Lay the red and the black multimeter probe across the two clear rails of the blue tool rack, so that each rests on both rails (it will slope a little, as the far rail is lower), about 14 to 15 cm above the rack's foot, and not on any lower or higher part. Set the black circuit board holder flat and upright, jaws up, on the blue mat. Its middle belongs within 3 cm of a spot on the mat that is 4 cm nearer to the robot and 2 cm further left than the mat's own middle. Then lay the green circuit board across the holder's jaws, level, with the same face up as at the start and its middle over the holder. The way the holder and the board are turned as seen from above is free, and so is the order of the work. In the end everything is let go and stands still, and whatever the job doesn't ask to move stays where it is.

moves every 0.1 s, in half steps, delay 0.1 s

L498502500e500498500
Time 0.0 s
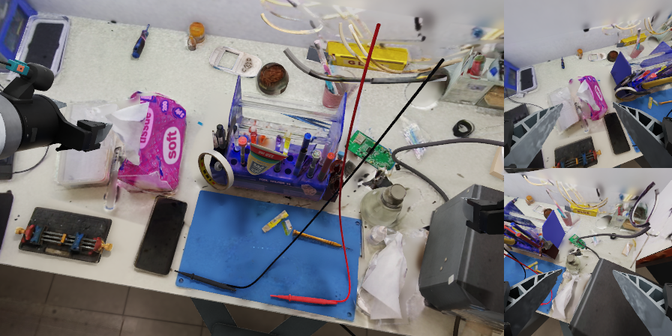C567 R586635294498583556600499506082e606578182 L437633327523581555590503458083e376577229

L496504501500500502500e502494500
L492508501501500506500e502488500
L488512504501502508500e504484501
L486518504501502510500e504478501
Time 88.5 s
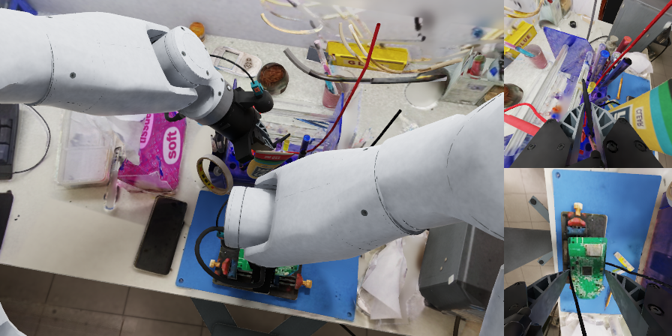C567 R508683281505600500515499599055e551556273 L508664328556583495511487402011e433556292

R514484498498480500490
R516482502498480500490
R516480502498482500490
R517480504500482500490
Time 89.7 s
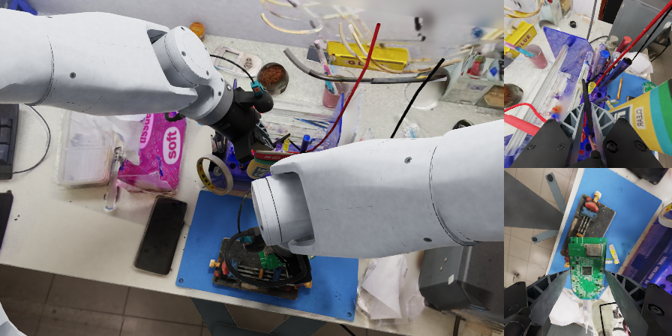C567 R517673284505600501476500597055e555545265 L508664328556583495511487402011e433556292

hold
hold
hold
R496504499500502502490e501504504
R478514499501512506490e500514512
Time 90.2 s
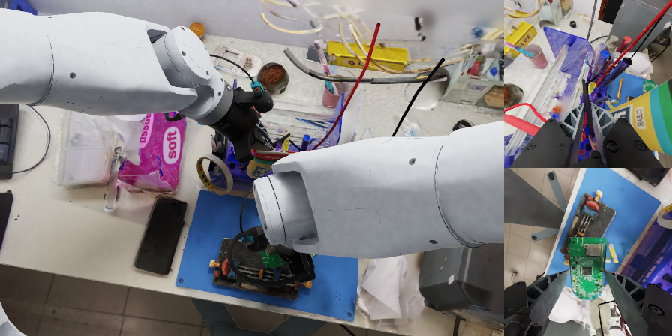C567 R517672284505600502475500597055e555545265 L508664328556583495511487402011e433556292

R459528495503522508490e497532527
R448538491503530508490e497546537
R449544480499534506490e495554541
R456546475496534502490e493560539
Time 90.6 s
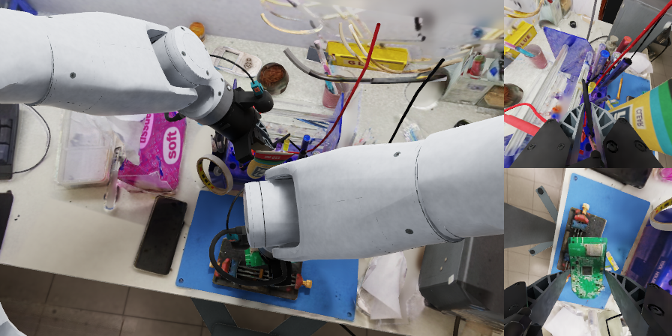C567 R509677284500600504495496600055e555551269 L508664328556583495511487402011e433556292

R468542468496530497490e493562537
R477536463493524493490e494556531
R483528464493518495490e493546523
R489518475496510497490e496530515
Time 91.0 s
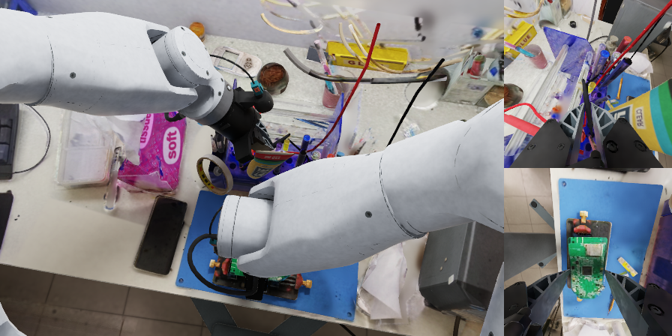C567 R504685278504600501517498599055e554561275 L508664328556583495511487402011e433556292

R494508487e497514506
R496504497
hold
hold
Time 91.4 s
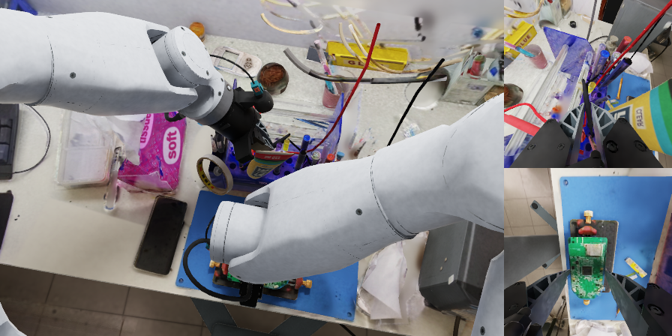C567 R503686276505600499520500598055e553564277 L508664328556583495511487402011e433556292

hold
R500506498
R502510500
R502512500
R502510500e478490499
R502510500e473486497
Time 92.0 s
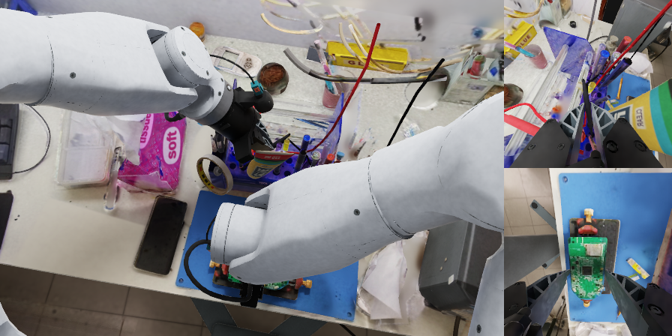C567 R503687276505600499520500598055e553565277 L508664328556583495511487402011e433556292

R504508503
R502508502
R502508502
R502508500
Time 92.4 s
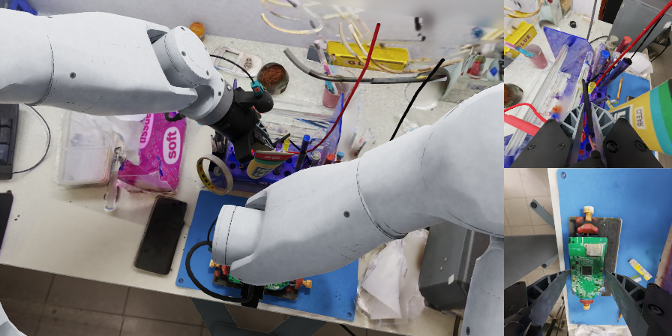C567 R504689276505600499520500598055e550564277 L508664328556583495511487402011e433556292

R500508500
R500510500e486498502
R500510500e486498502
R502508500
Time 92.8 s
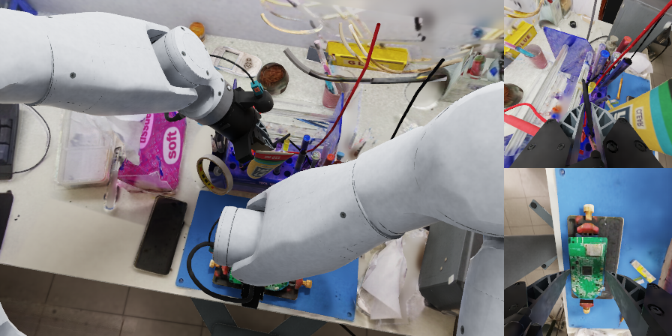C567 R504691276505600499520500598055e549564278 L508664328556583495511487402011e433556292

R500506502
R500504500
hold
hold
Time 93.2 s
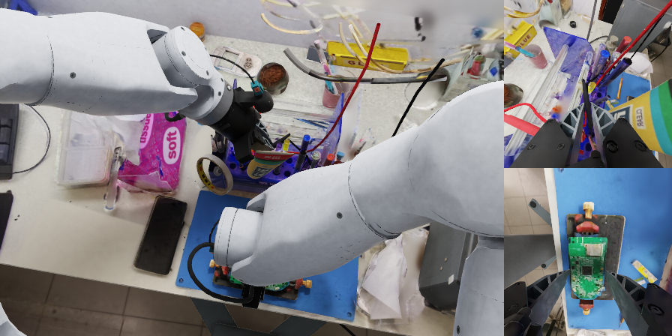C567 R504692276505600499520500598055e548565278 L508664328556583495511487402011e433556292

hold
R500502500500500500518
R500502500500500500518
R500500502500500500512
hold
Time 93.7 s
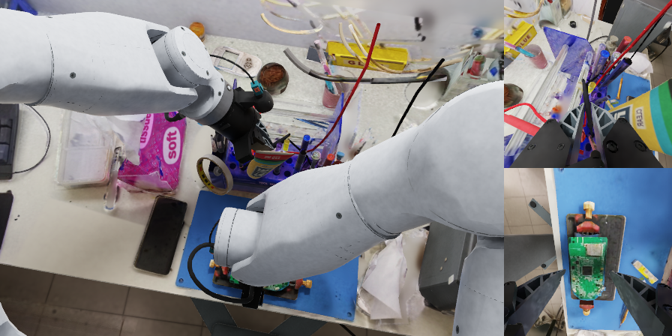C567 R504692276505600499520500598071e548565278 L508664328556583495511487402011e433556292

hold
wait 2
R500488500
R500476500
R500468500
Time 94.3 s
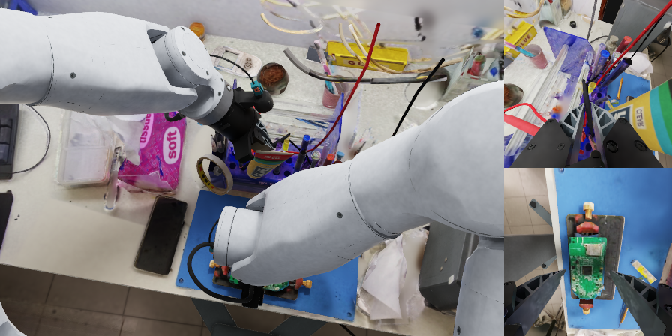C567 R504691276505600499520500598072e548564277 L508664328556583495511487402011e433556292

R500470502
R500470502
R500468500
R500468500e498466482
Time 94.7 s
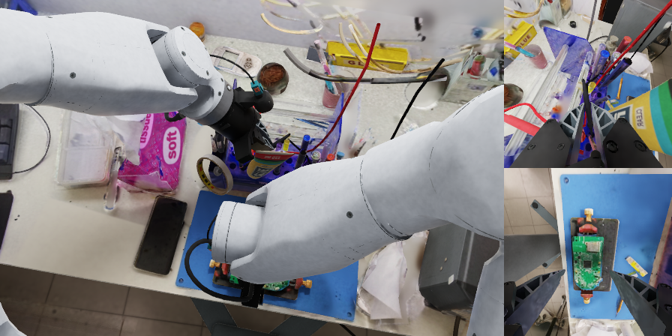C567 R504685276505600499520500598072e549559275 L508664328556583495511487402011e433556292

R500468502e493464481
R501468504
R500468502
R500476502
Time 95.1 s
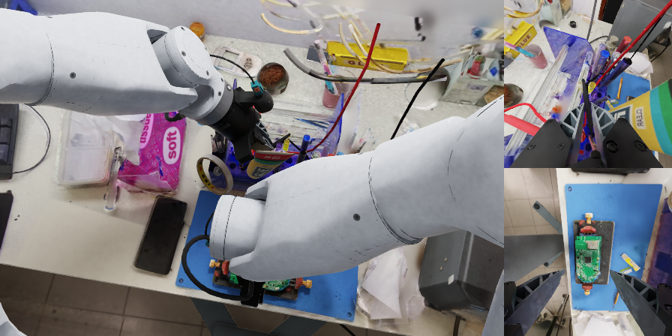C567 R504679276505600499520500598072e549553272 L508664328556583495511487402011e433556292

R500476502
R502472498e493468479
R500468500e491462475
R502478504
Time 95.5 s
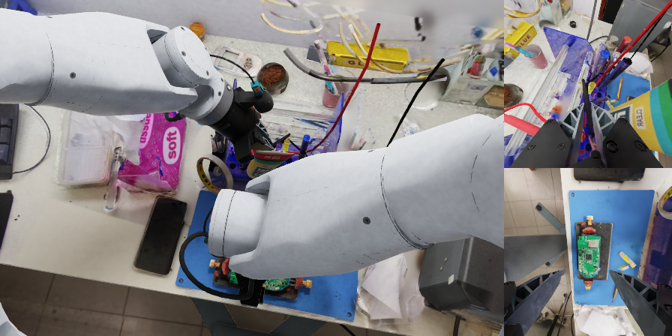C567 R504674276504600498520501598072e550549269 L508664328556583495511487402011e433556292

R500490502
hold
hold
hold
L498492498
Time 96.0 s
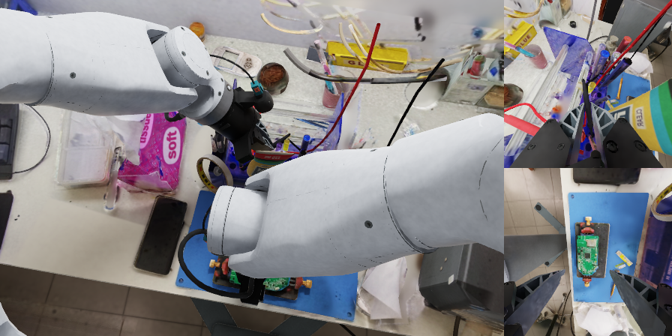C567 R504672276505600499520500598072e549547267 L508664328556583495511487402011e433556292

L495486495
L493480493
L493478493
L497476492
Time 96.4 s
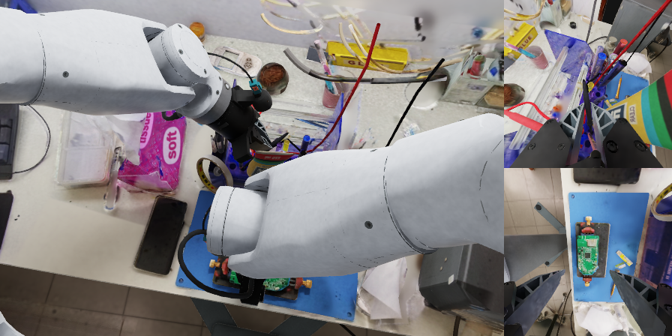C567 R504672276505600499520500598072e549547267 L507662328556583496511487401010e432554291

L501474492
L505474491
L507472495
L514470500
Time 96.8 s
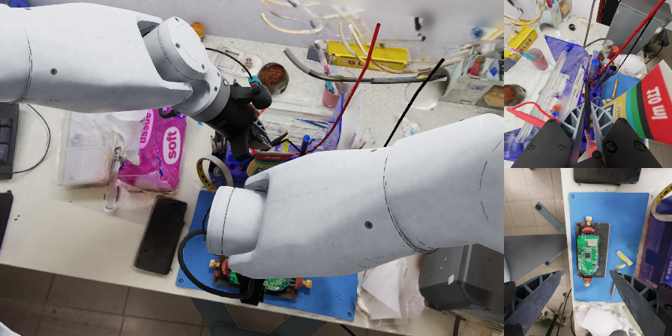C567 R504672276505600499520500598072e549547267 L507658326556583495511487402010e432552289

L519470506
L519472508
L519474510
L518472512
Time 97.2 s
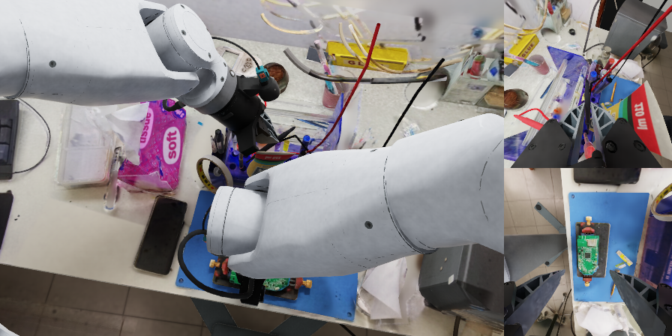C567 R504672276505600499520500598072e549547267 L510654327556583495511486402010e432550288

L516472514
L514474512
L514474512
L514472512
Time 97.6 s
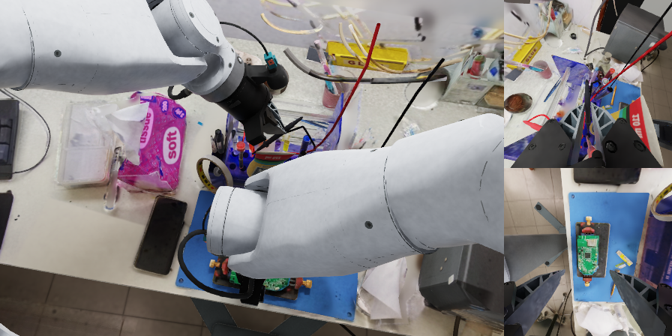C567 R504672276505600499520500598072e549547267 L513649329556583495511486402010e434549287

L511476511
L509486505
L504494501
L502496502
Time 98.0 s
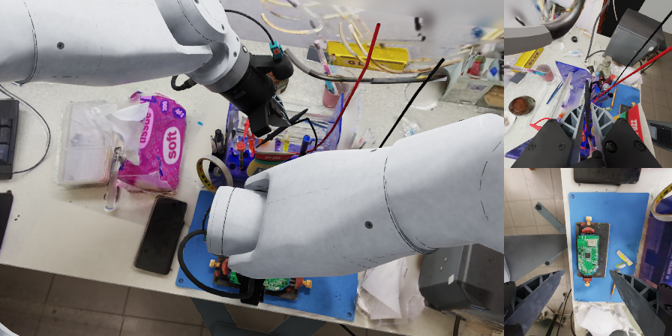C567 R504672276505600499520500598072e549547267 L514646331556583495511487402010e435548287

L502496502
L502496500
L502496500
hold
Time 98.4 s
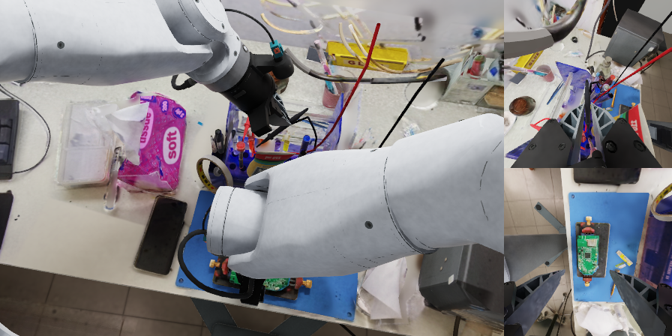C567 R504672276505600499520500598072e549547267 L515646331556583495511487402010e435548287

hold
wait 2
L503482506506504501500e503490494
L510450513515512504500e510474481
L512442515517514506500e513470478
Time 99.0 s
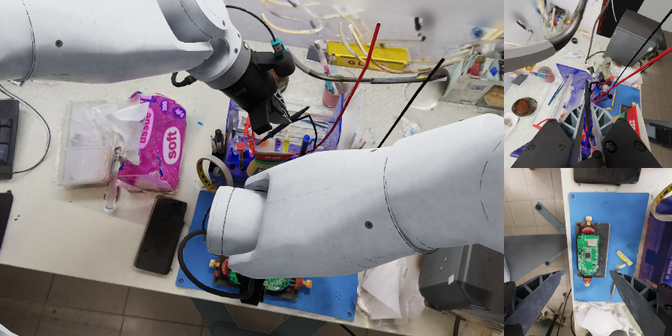C567 R504672276505600499520500598072e549547267 L515643331555583496509489401010e435547286

L507466511510506503500e508484487
L500492502
hold
hold
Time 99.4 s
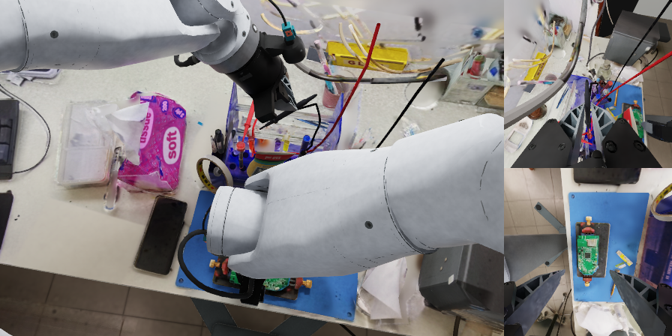C567 R504672276505600499520500598072e549547267 L516637333554584499505496400010e437544284

hold
hold
L499504504502502502500e502500502
L496508513509506505500e508500501
L495512521517512506500e512498500
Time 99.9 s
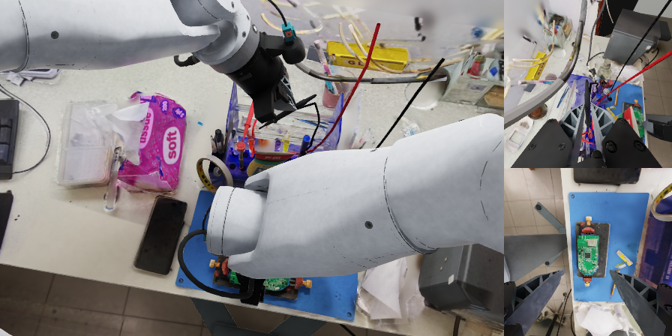C567 R504672276505600499520500598072e549547267 L516637333553585499504496400010e437544284

L492516529525518509500e518498500
L491518537532524512500e522498501
L493516541536530514500e528498500
L497516543538538515500e532498500
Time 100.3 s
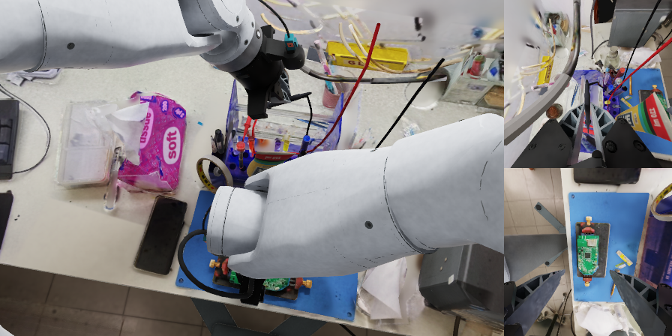C567 R504672276505600499520500598072e549547267 L514640340547588510487518402010e441543284

L501514538539544517500e536498499
L504514534539548517500e536498499
L505514526537552517500e538498497
L506514515531556520500e540498497
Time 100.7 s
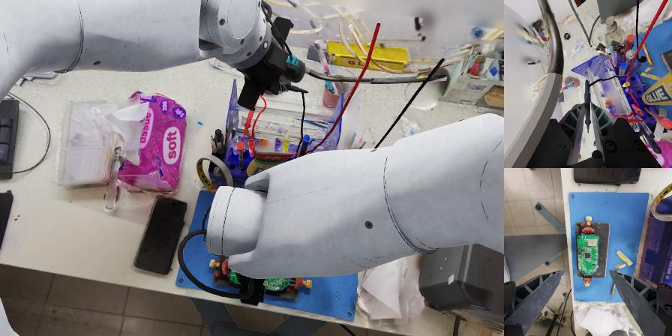C567 R504672276505600499520500598072e549547267 L515642348542588520458539418010e447543283

L507516505527558521500e542500497
L506518497523560521500e540500495
L498522488517558524500e540502495
L496522484513556525500e538502495
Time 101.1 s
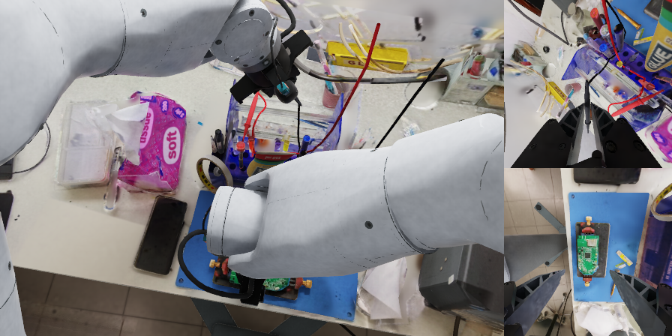C567 R504672276505600499520500598072e549547267 L516646349537591520419542459010e456542282

L489524479509552525500e535504493
L483524478505546526500e533504494
L477520479501540526500e529504494
L478516483501534522500e526504495
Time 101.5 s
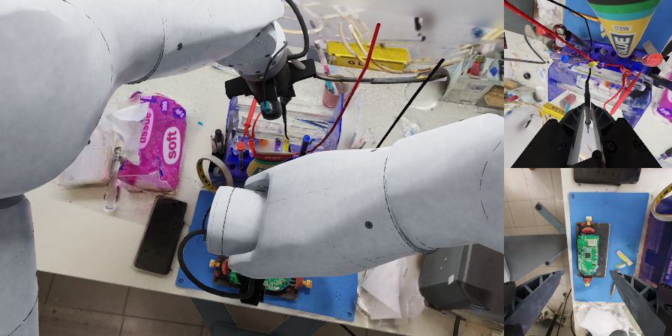C567 R504672276505600499520500598072e549547267 L513651344526596513404527495010e463543281

L480514486500526518500e520504495
L482510488498518514500e514504496
L489506493499512508500e510502499
L494502499e504502499
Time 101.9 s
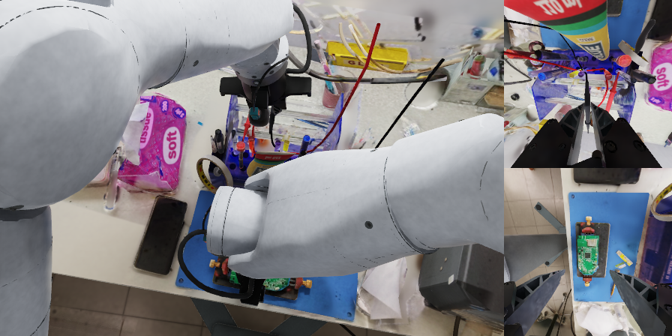C567 R504672276505600499520500598072e549547267 L509653342517598509402516512010e466543280

hold
hold
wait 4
L500508500
L500512500
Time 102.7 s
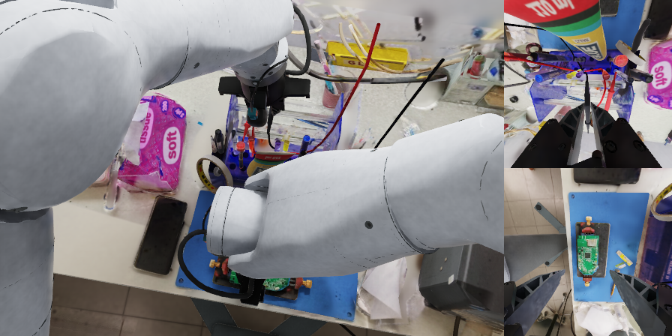C567 R504672276505600499520500598072e549547267 L509653341516598509402515514010e467543280

L500516498
L500514500
L502514498
L502512500
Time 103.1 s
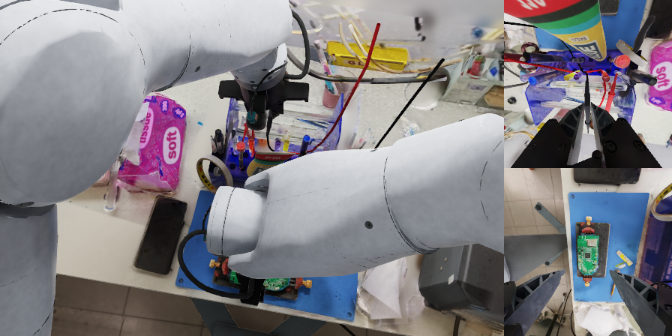C567 R504672276505600499520500598072e549547267 L508656341516598509402515514010e467544281

L502506500e491506507
L500506500e491506509
L502508500
L502510500
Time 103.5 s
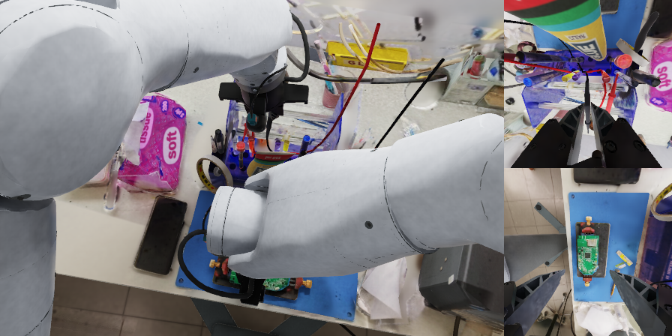C567 R504672276505600499520500598072e549547267 L508657341515598509402514514010e466545282

L502510500
L502510500
L502510500
L502506500
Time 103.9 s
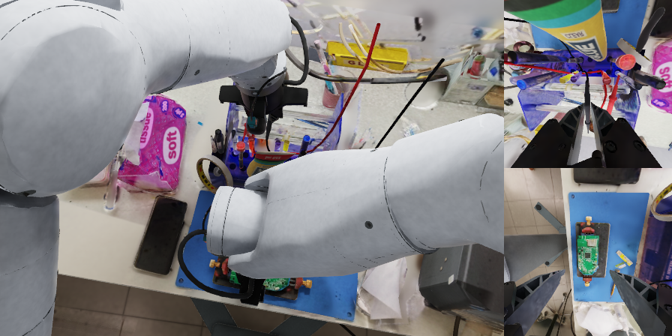C567 R504672276505600499520500598072e549547267 L508659341516598509402514514010e466546283

L502506500
L502508500
L502510500
L502510500
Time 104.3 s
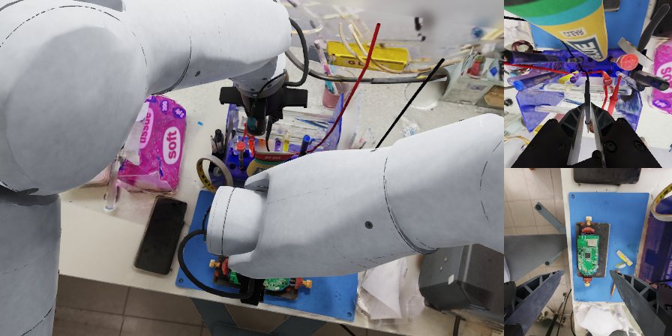C567 R504672276505600499520500598072e549547267 L509660341516598509402515514010e466546283

L500508500
L500506498
L500506498
L498506498
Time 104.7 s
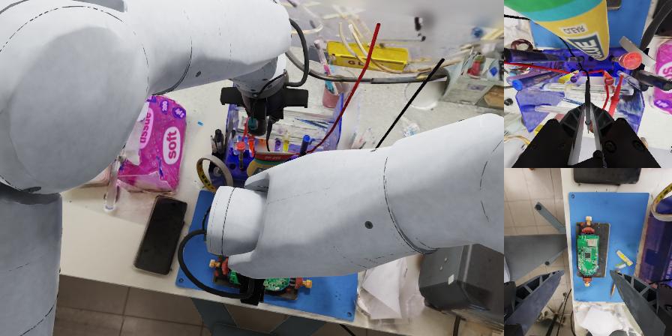C567 R504672276505600499520500598072e549547267 L509660341516598509402515514009e466547283

L498506498
L498504498
L498504498
L500504498
L500504498
L498504498
L498504498
L500504498
L500504498
L498504498498500500512
L498504498498500500512
L500500500500500500507
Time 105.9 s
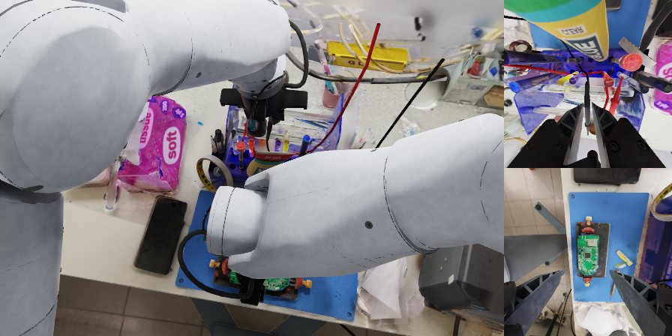C567 R504672276505600499520500598072e549547267 L509661341516598509402515514016e467547283

hold
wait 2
L498488502
L498476502
L498470502
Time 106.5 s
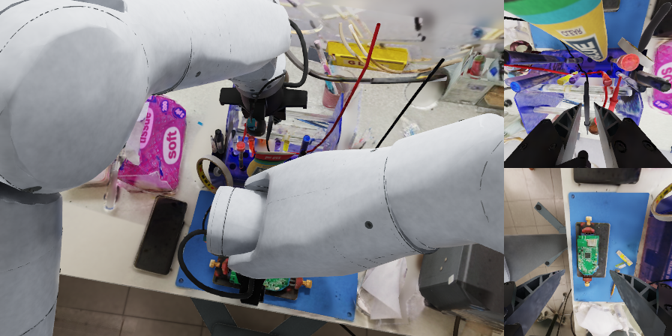C567 R504672276505600499520500598072e549547267 L508660341516598509402514514019e466547283

L498480502
L498480500500498498515
L498474498500498500515
L498470500500500500507
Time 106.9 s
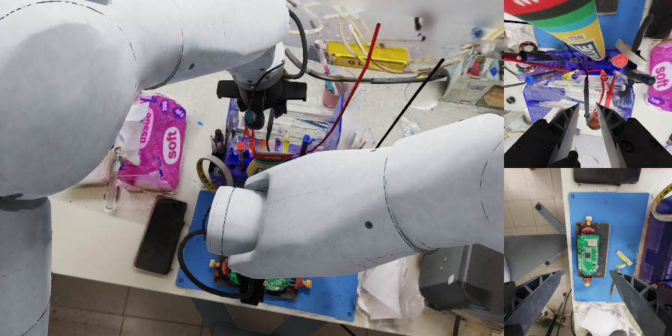C567 R504672276505600499520500598072e549547267 L508655342516598509402514513030e465544281

L498470502
L498470502
L500478502
L500480502500500498507e482494500
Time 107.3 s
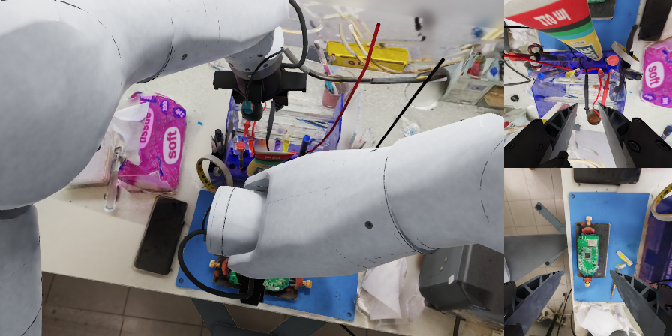C567 R504672276505600499520500598072e549547267 L507649342515598509402514513033e464542279

L498474500500500498507e480492499
L500474502
L502486500
L502496500
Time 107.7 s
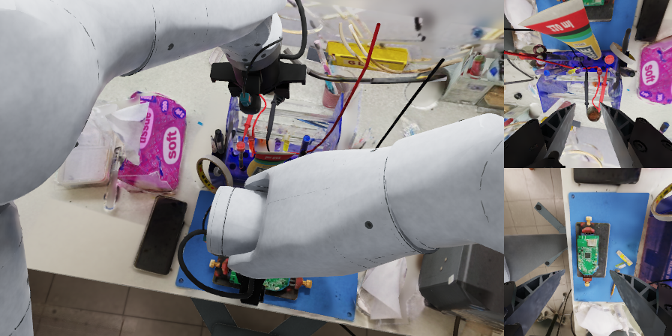C567 R504672276505600499520500598072e549547267 L506645342516598509402515513040e462540279

hold
hold
hold
hold
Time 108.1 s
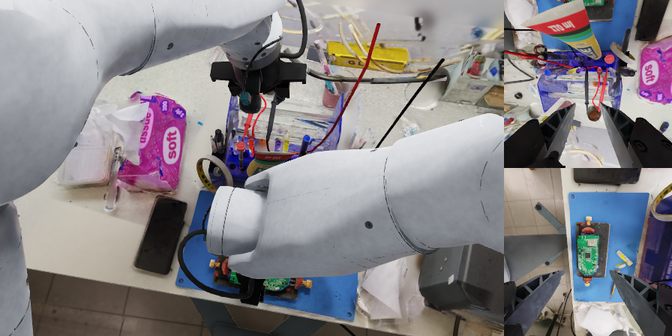C567 R504672276505600499520500598072e549547267 L506645342516598509402515513040e462540279

hold
hold
hold
hold
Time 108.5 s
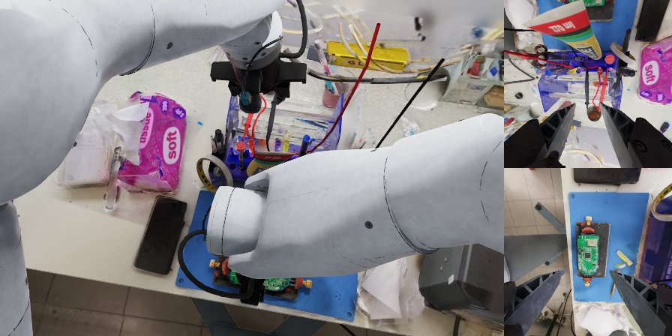C567 R504672276505600499520500598072e549547267 L506645342516598509402515513040e461540279

hold
hold
hold
hold
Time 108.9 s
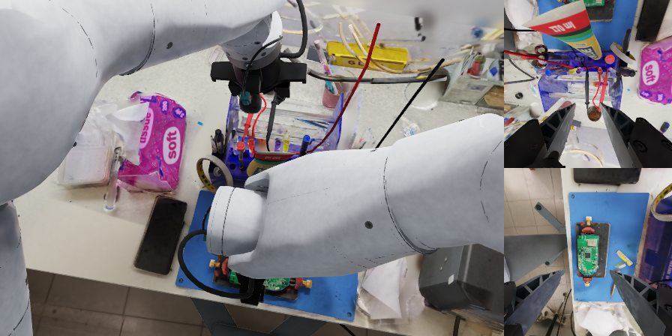C567 R504672276505600499520500598072e549547267 L506645342516598509402515513040e461540279

done
